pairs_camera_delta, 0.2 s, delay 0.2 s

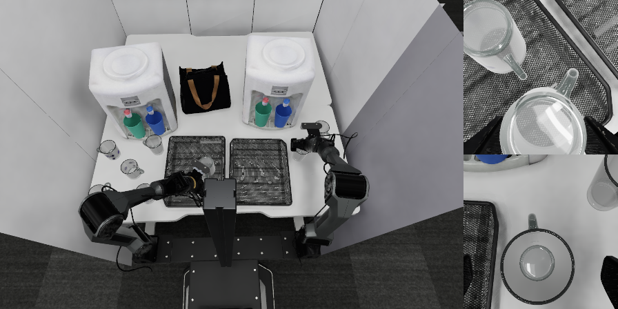R 319 -46 1120, -1 -7 100, 100 0 1, 99. L -121 122 1042, 25 12 96, 80 54 -27, 61. Camera 1091, 1 -47 -88

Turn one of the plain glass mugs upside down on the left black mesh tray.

R: position x=+4 y=+10 z=+6 rotation rx=-4.0 ry=-1.4 rz=-2.5 grip=+1 | L: position x=-5 y=+7 z=+13 rotation rx=-0.4 ry=-1.1 rz=-0.5 grip=-10
